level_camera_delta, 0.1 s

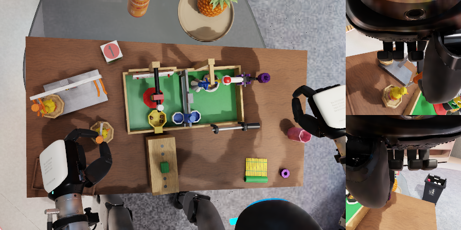R 451 710 10, -11 91 40, 22 41 -89, 0, tips -29 -90 197, -27 -105 208, -11 -72 124, 12 -75 124, 33 -86 130. L -42 701 -86, 54 71 45, -65 1 76, 15, tips 3 86 197, 4 118 204, 10 76 122, 32 81 120, 54 87 122. Camera 1016, 18 98 -5, 98 -18 0

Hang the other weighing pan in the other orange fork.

R500500500500500500500t500500500i500500500m500500500r500500500 L507468537500506499485i500500500m500500500
